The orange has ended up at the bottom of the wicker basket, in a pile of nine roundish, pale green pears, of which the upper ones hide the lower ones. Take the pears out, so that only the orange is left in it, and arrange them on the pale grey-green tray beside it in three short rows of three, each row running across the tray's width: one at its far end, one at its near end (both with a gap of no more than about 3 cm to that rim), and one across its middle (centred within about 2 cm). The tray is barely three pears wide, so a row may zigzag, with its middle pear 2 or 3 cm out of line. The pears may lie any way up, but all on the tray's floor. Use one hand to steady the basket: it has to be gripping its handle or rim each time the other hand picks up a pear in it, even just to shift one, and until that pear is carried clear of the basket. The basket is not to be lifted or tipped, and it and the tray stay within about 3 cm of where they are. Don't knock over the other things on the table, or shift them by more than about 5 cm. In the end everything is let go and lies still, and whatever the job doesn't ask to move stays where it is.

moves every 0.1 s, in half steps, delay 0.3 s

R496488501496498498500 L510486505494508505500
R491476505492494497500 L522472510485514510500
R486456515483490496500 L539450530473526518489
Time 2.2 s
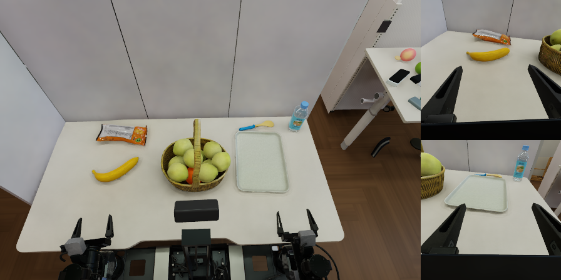C555 R574710318493496600599490507098 L407708312489497599599489511098

R480446523476488494500 L545438546464532523489
R473436536474484494500 L549438569460540521486
R476434549471486494500 L549444585458542518491
R474440565471484494500 L554462591461546515489
R472446572472482495500 L550474592468542512493
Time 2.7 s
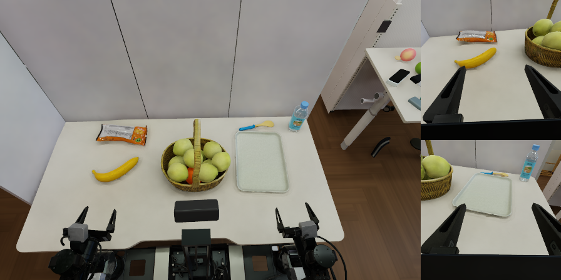C555 R571701321486508599598489515098 L416697317509511599600503491086

R470460579473482497500 L568492576472548508491
R475466585473486497500 L586500563475554508494
R472478590473484497500 L602504545480560507493
R469484593475482498500 L611510534482562507495
R469496593476482500500 L618518520484560506493
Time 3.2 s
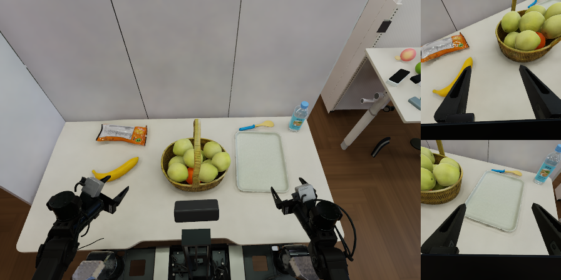C555 R565687336474530592595490530098 L431686335543536583587509451071

R469504593477484501500 L623520511484560506495
R473512582482486500500 L622524498484560506494
R475516572483486499500 L623528492485558505500
R481514551487490500500 L598530492488546505500
R484512540490494501500 L574528491490534503500
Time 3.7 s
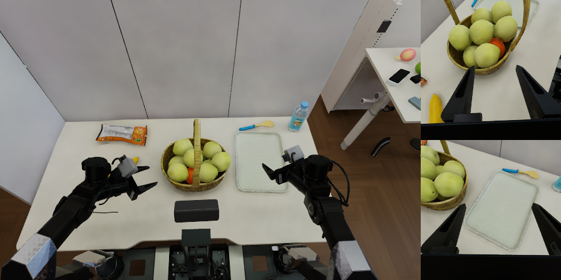C555 R558685357463546580590496544098 L458687340575546547550506414061

R490508519494496500500 L537518497494518502500
R494502508 L513510500497506503500
R496502501 L503504500
R496502501
R496502501
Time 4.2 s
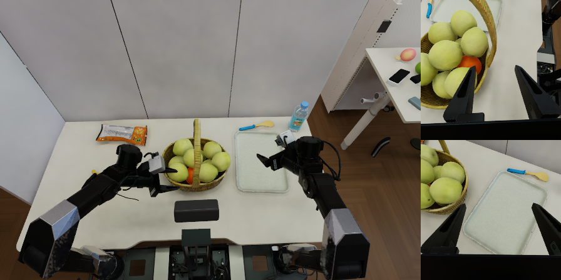C555 R555687367459553574587500549098 L476691338584550520523501403058

R496502501
hold
hold
hold
hold
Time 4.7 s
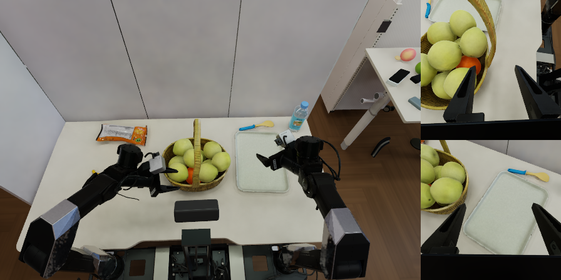C555 R555687367458553574587500549098 L476691338584550520523500403058

R493504498498490494500 L515510505500508500494
R487506498495482488500 L532520509500514500494
R489512499489470481500 L546530513499518498492
R489514499486460475500 L551534514499520498495
R489514502485458473500 L547532512500518500490
R487514503487460472500 L546530511498516501492
R447516503487462472500 L541524507499514498490
R408520500487462472500 L536522506499514498493
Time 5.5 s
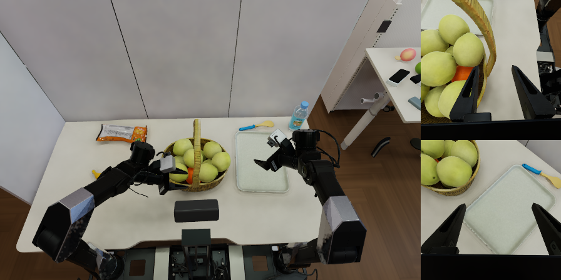C555 R551690365450565557570491571098 L484696340586550510511500401048

R377522495487454469500 L521514503500508500460
R371524495487452469500 L510504502500504500463
R394520499489462475500 L501500502502502499477
R421516500493474482500 L500496500502500499492
R459508501498486491500 L500498500502500499492
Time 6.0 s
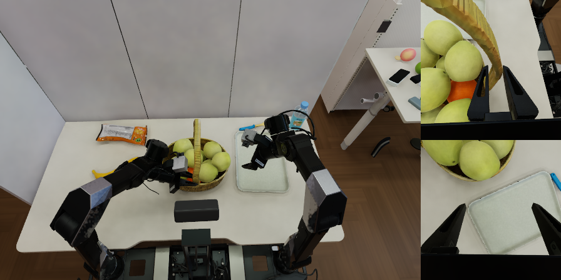C555 R534694365454583532538486591098 L492701341586550501502499400015

R486500502 L501496502502500499492
L501496502
R503498500
hold
hold
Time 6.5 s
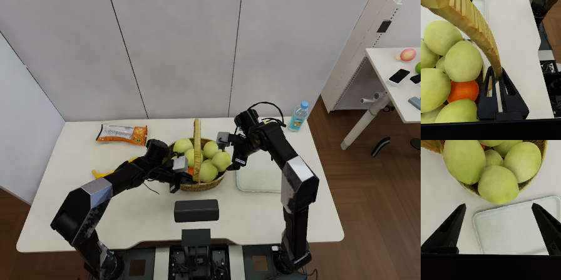C555 R521697365459589520521488597098 L492701341586550501501500400008

R495518504502502499500
R487538509504504499500
R479554510
R477558507
R478556508
R477554510
R479550510
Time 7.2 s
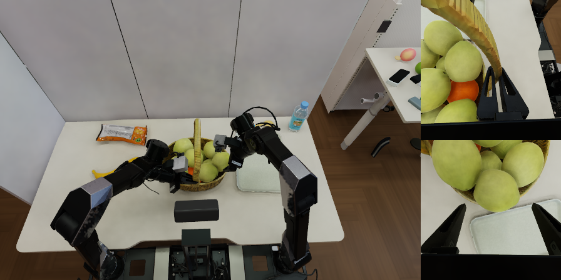C555 R518704367460588523522485596098 L492701342586550501501500400008

R482546507
R490528503500502500460
R496512501500502500460
R499502498500500500467
R499502498500500500473
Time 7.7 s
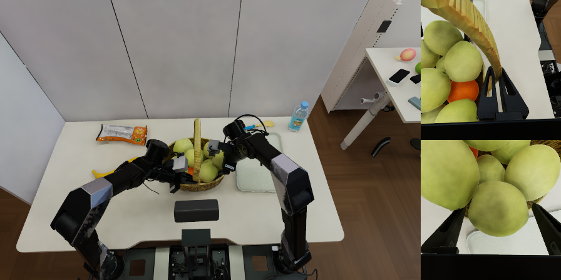C555 R513715369459588523522485596092 L492701342586550501501500400008

R499500498500500500473
R499502498500500500474
R507490502499506498490
R516476507499512498490
R534462524500520494490
R544454542502524493490
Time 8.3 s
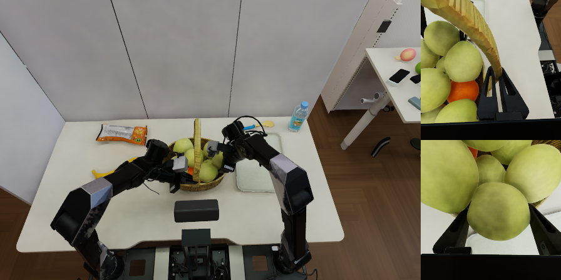C555 R513715369460589524523485596079 L492701342587550501501500400008

R554466572505524490490
R557488591506520489490
R563510610504522499490
R568522619504524507490
R570530619503526519490
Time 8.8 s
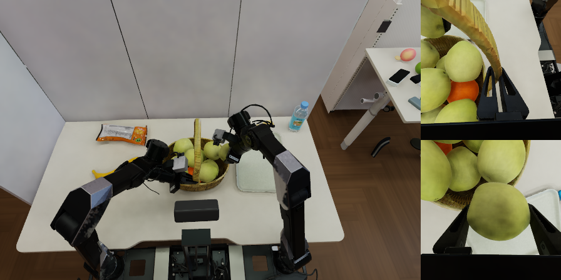C555 R522708378470590530537482591079 L492701342587550501501500400008

R567536611501526526490
R554528588503522521490
R542522567503518516490
R522510534502510509490
R507498515
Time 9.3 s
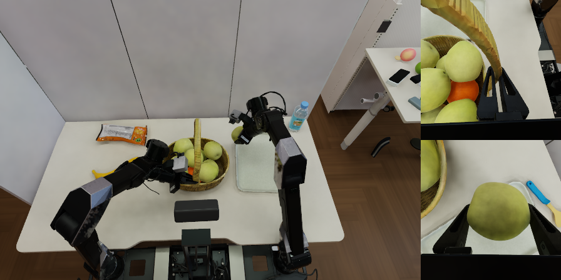C555 R536714403466587537555486582079 L492701342587550501501500400008

R503494503
R503494503
R501494504
R501494502
hold
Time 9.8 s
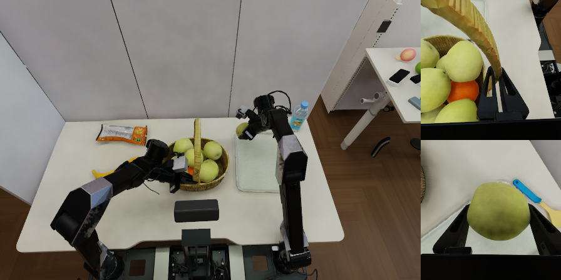C555 R540716409465585540561489579079 L492701342587550501501500400008

hold
hold
hold
R501522502
R501544502
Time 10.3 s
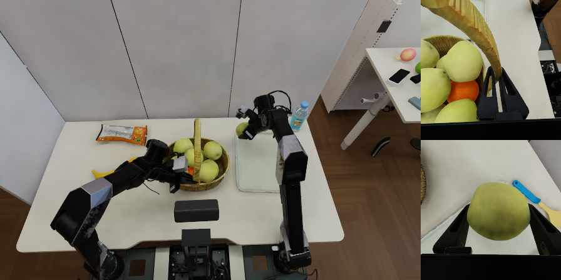C555 R540716409464584540561488579079 L492701342587550501501500400008

R503562495
R505564493
R503552495
R505544496
R503526497498500501514
R503512497498500501511
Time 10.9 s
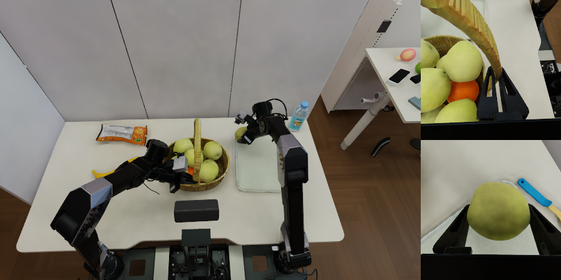C555 R540726410464584541561488579079 L492701342587550501501500400008

R509488492500500500508
R515472487
R518444472498498501500
R517428459498494504500
R496428446496488514500
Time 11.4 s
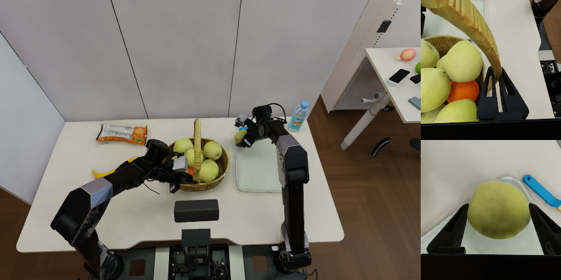C555 R541729409463584540561489579088 L492701342587550501501500400008

R474438436494484521500
R444452416489474530500
R424456399486466539500
R418460386486460536500
R421462381492458531500
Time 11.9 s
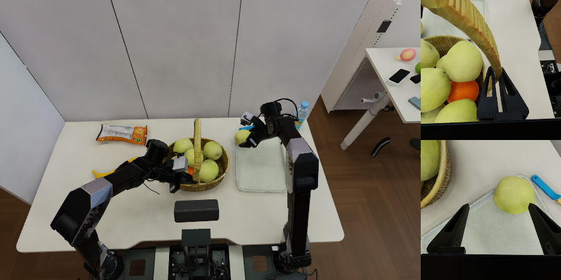C555 R538714397449579533554499584088 L492701342587550501501500400008

R428468377500458521500
R436472376507456515500
R451480400511464509500
R467490425511474504500
R485498461506486500500
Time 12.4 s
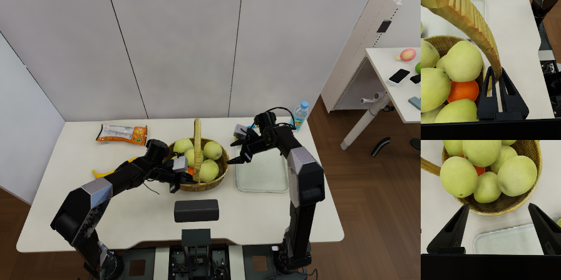C555 R520704369423563506520515597088 L492701342587550501501500400008

R494500484
R499504496
R502504499
R502504499
hold
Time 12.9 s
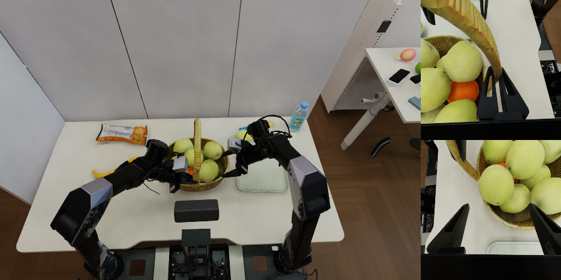C555 R514701357420560498504509600088 L492701342587550501501500400008

hold
R483516499
R465530496499500496500
R451542492498498494500
R447546493498498494500
R448548495
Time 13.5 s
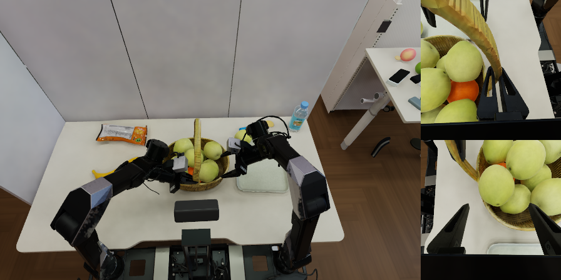C555 R512702357421561498504509600088 L492701342587550501501500400008

R451544495
R459538496
R465534496
R479522497499500498463
R490510498500500500463
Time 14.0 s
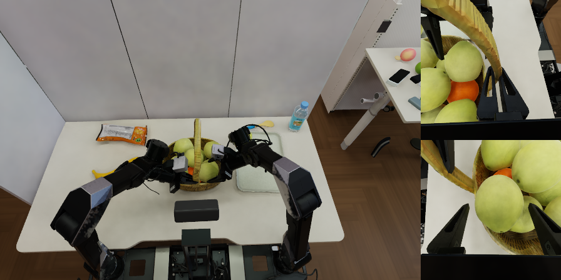C555 R500712356422563497504510599088 L492701342587550501501500400008

R498504501500500500476
R500502497499500498482
R499502498499500498483
R499502498500500500483
R510490505503504500490
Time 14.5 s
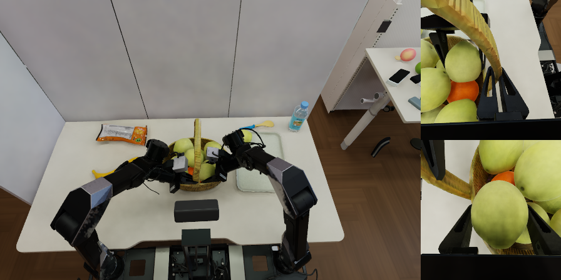C555 R497715356422563497504509599070 L492701342587550501501500400008

R520476511504508499490
R545462530508514501490
R563450546510520502490
R584456570510522502490
R594466585510518502490
R605478600507520502490
R608488607504520499490
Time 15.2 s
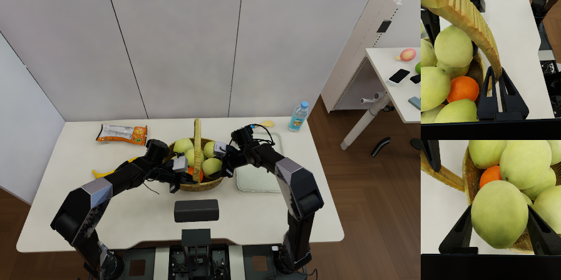C555 R505709361423563506513506599070 L492701342587550501501500400008

R611496610503522500490
R609502612503524500490
R608516610502526499490
R605526610502528499490
R601538605500528497490
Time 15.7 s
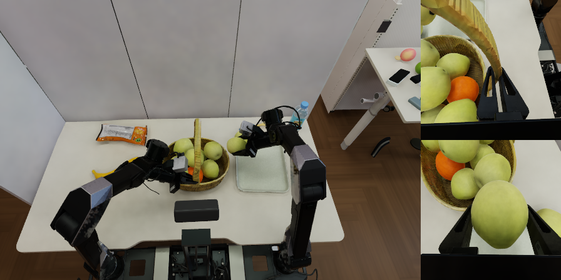C555 R529705384425563520527501596070 L492701342587550501501500400008

R597544601500530497490
R576538579500524497490
R557528560502518496490
R530512532502510499490
R512500514
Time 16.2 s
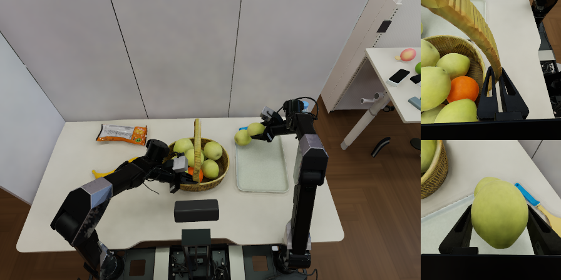C555 R552713408432564536547501588070 L492701342587550501501500400008

R504496505
R503494503
R504496502
R504496502
R504498502
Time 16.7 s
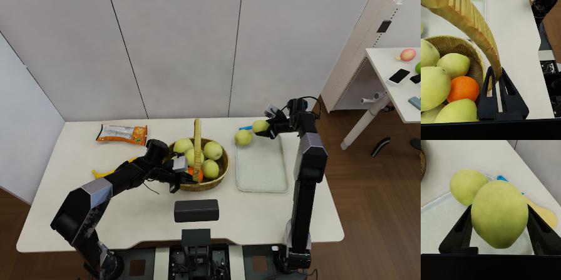C555 R557716413435565540552501585070 L492701342587550501501500400008

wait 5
R500520500
R497540500
R497554497
R498552494
R498544494
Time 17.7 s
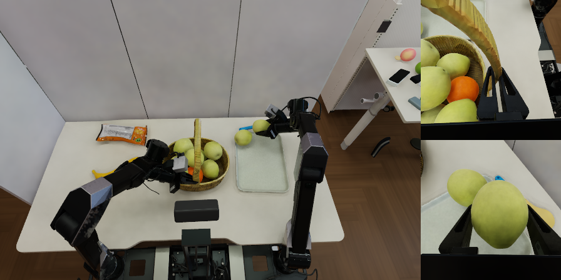C555 R558718414435564541553499585070 L492701342587550501501500400008

R499538496
R497522497502500499514
R497510497502500499511
R506490492499500498508
R516474488
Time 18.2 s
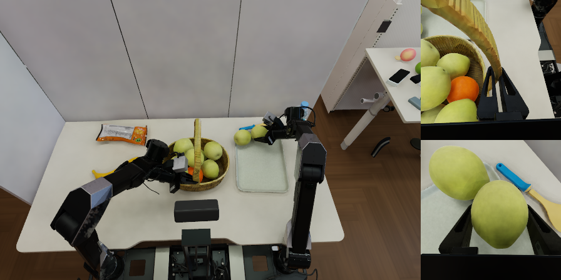C555 R557728414435564541553500585071 L492701342587550501501500400008

R530450480
R539432472503498500500
R517430467504492499500
R493438467506488498500
R448448455507476496505
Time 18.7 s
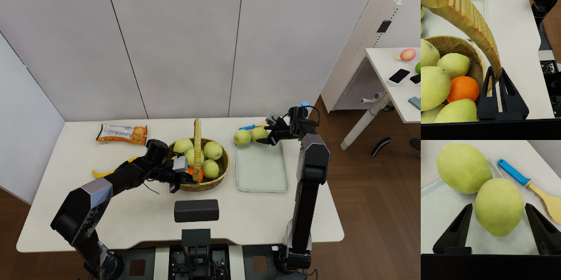C555 R561724411435565539553501585079 L492701342587550501501500400008

R416452445509468498505
R390452436509464498506
R380454431509464498500
R375464425506468500506
R375470423505472503500
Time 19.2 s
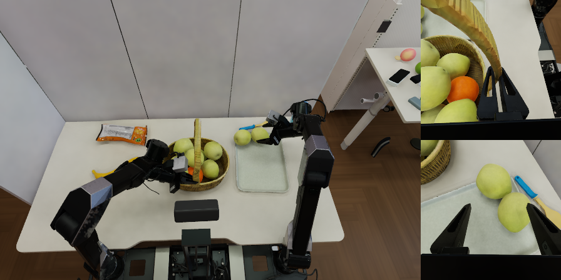C555 R553710401430564532538495592084 L492701342587550501501500400008

R377480418505480506506
R377488416504486507500
R382494415502488509505
R386496419502488509500
R411500437502490506500
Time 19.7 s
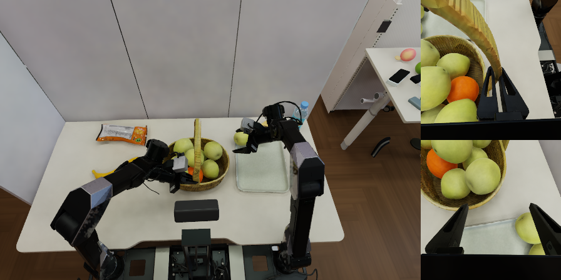C555 R525702384423560520519491598092 L492701342587550501501500400008

R433500450503492503500
R465502472
R488502486
R499502496
hold
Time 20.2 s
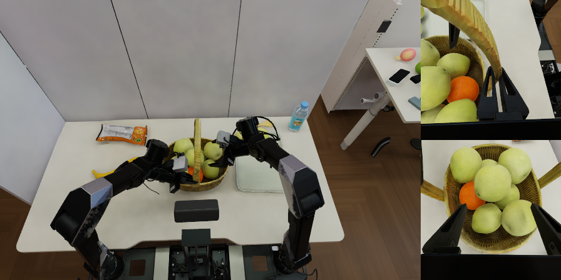C555 R503701370418555516513491599095 L492701342587550501501500400008

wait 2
R482514500
R462526501499498498500
R448538500
R443548504
R444546506496498498500
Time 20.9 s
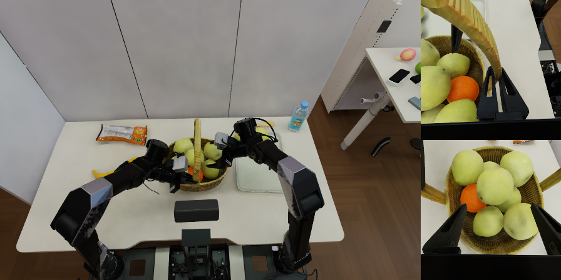C555 R501702370418555517513490599095 L492701342587550501501500400008

R449542505
R456536507
R461528507
R477516504500500500460
R490508503500500500460
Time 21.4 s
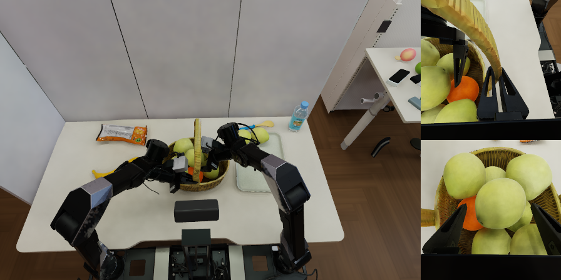C555 R488711371419556515512492599095 L492701342587550501501500400008

R497502503500500500469
R498502501500500500478
R498502501500500500479
R498502501500500500479
R506490495501500507490
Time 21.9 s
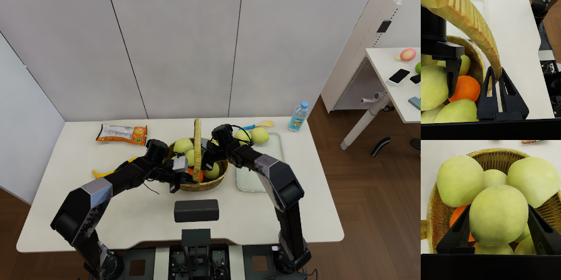C555 R485713371419556515512492599074 L492701342587550501501500400008

R515480490499498514490
R542462482500500521490
R565446484502504524490
R590444491510510512490
R603450501517514498490
R621458515523518483490
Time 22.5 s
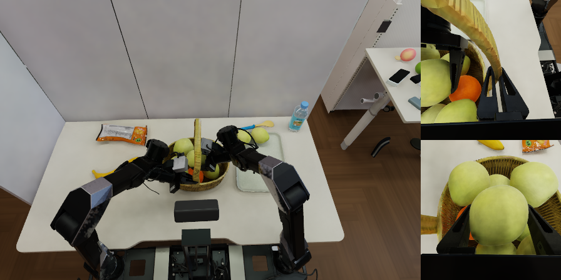C555 R488709369413547513512494599073 L492701342587550501501500400008

R633464526523522475490
R636474539517524477490
R634480546514524483490
R630502559504524489490
R625516566496522495490
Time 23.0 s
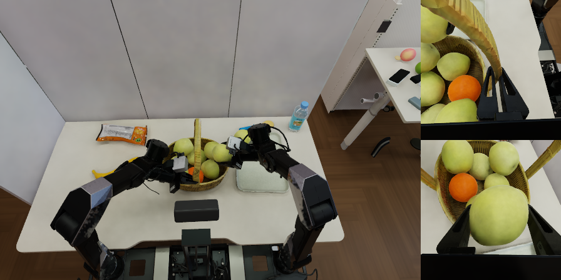C555 R515700371420551531522477595073 L492701342587550501501500400008

R619532574490520503490
R617542578485518507490
R616546580484518509490
R614544581484518509490
R612542578485516507490
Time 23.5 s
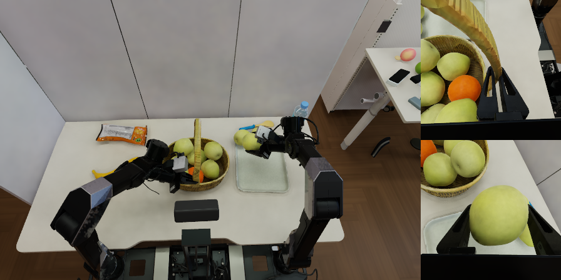C555 R544702386429555544536475590073 L492701342587550501501500400008

R609540575485516507490
R585532559490514506490
R565524545494510505490
R532510522
R512500508
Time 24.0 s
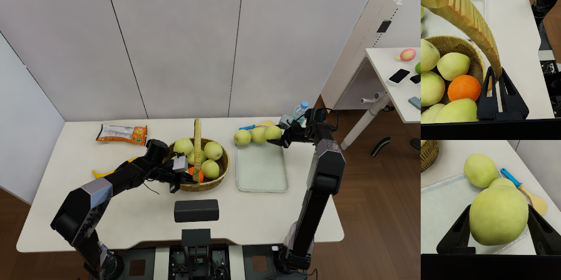C555 R569712404431557545549489587073 L492701342587550501501500400008

hold
R502496499
R502496499
hold
hold
hold
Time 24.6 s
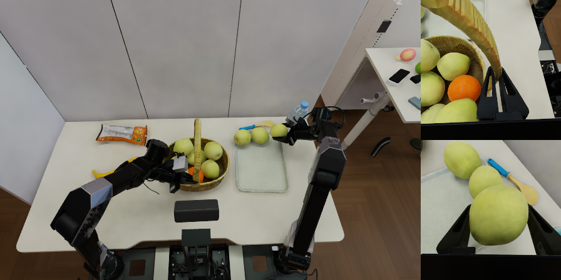C555 R575715408432556546552492585073 L492701342587550501501500400008

R503522503500510500490
R505544506500518500490
R504558499497516500490
R502560496497510500490
R497552497
R495544497
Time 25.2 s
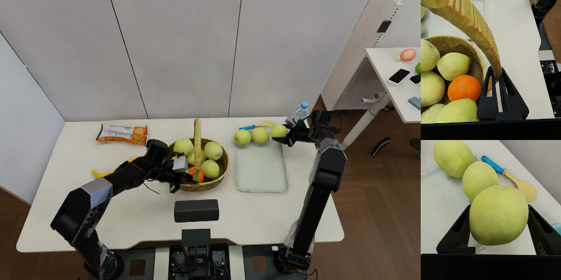C555 R576719409435556552558491581073 L492701342587550501501500400008

R494528500498500501514
R494516500498500501511
R508498491499500498508
R518484482
R517466477500496497500
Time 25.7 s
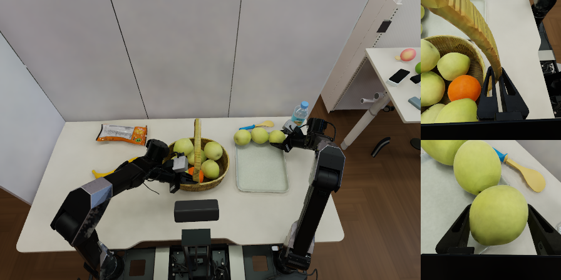C555 R576728409437556554560491579079 L492701342587550501501500400008

R516448478505494493500
R482446492511484485500
R453448504514476480500
R413450512518466472506
R387448513521460466506
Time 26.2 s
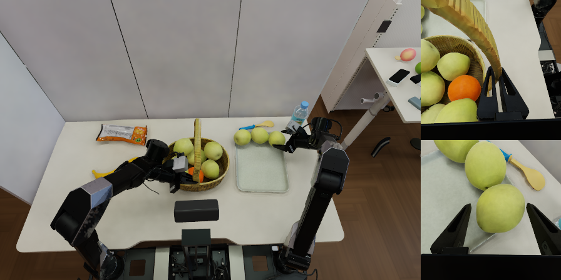C555 R578722405436558551556488582083 L492701342587550501501500400008

R377452495521458463506
R377458479521458460500
R377470452517460459500
R376468435517460459500
R376472420516460457500
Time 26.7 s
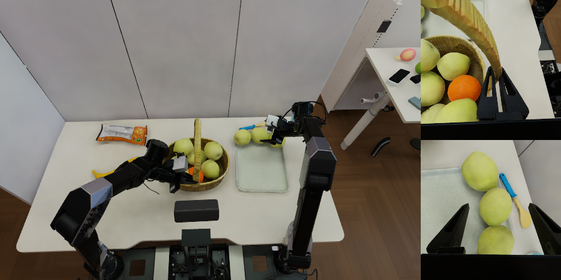C555 R557711405440568543523463590089 L492701342587550501501500400008

R376476417516460457500
R380478419514462459506
R383478422516462460506
R405482439512470468500
R427488455510476478500
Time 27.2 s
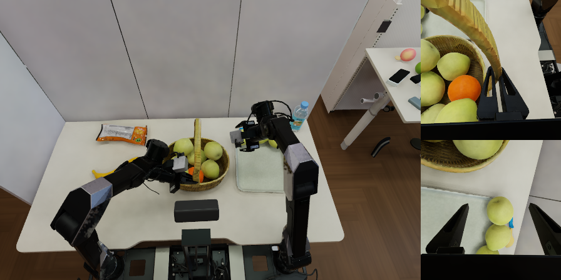C555 R529705389457583536477451584091 L492701342587550501501500400008

R465500480504488489500
R486504493
R498504501
R501504502
R501504502
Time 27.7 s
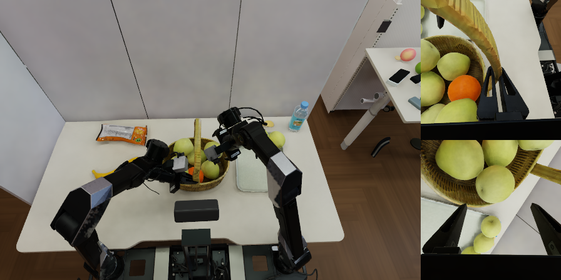C555 R512701378466587536451451573095 L492701342587550501501500400008

R501504502
R501504502
hold
hold
hold
R494520508
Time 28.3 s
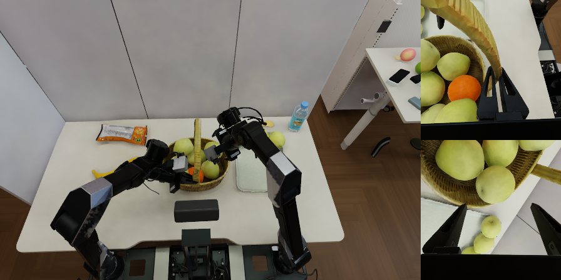C555 R512702378467587535451452573095 L492701342587550501501500400008

R489542515500500497500
R484560519
R480566520
R480566520
R480560517497498497500
R482552513
R481544511
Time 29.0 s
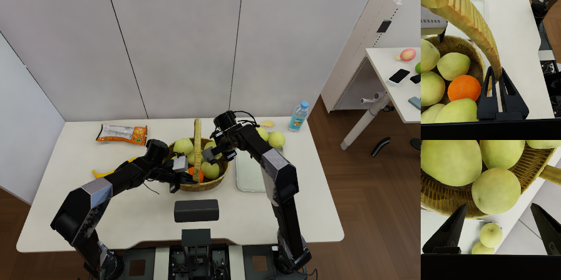C555 R509712383468587536451452573095 L492701342587550501501500400008

R488526505500498500460
R494512500500498500460
R497502497500500500469
R497500497500500500475
R497500497500500500475
